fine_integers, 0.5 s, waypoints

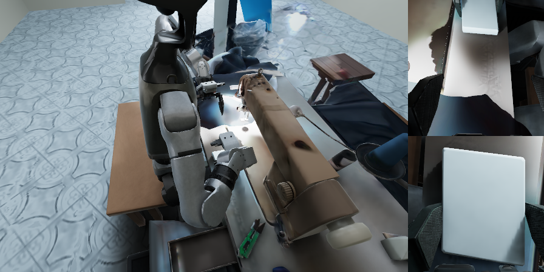R 143 -97 12, -4 48 -88, 100 8 0, 69. L 130 70 86, 2 -78 -62, -100 -4 1, 82. Camera -14 -414 587, 15 61 -78, 97 -24 0
14335,-9674,1195,-18536,-20066,-4800,6937,13041,7044,8606,17202,-16529,8240,8175

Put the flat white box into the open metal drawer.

14274,-10370,3809,-18731,-19943,-4650,4849,13056,7045,8615,17240,-16461,8255,8220
